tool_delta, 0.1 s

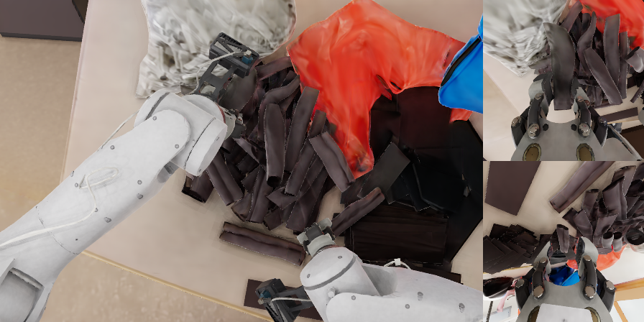R 133 1027 117, 2 94 35, -55 -28 79, 47. L -26 978 327, 20 89 41, 86 4 -51, 34. Camera 1123, 0 97 24, 100 0 0

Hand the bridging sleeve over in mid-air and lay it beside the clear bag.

R500494531501501501499 L470462488490501524466
